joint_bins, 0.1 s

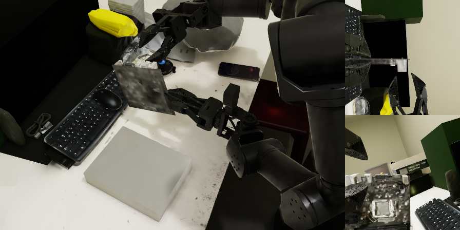R joints -4 -23 -1 -77 -136 71 -23, 413 -87 299, 38 92 -12, -34 2 -94, 49. L joints 20 18 -46 -90 -11 -29 40, 314 -7 232, 97 -25 3, -25 -97 -5, 9. Camera 104 664 971, 18 -62 -76, -96 -28 0

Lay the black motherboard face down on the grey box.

132 118 129 128 124 130 135 133 129 136 128 127 112 135 137 0
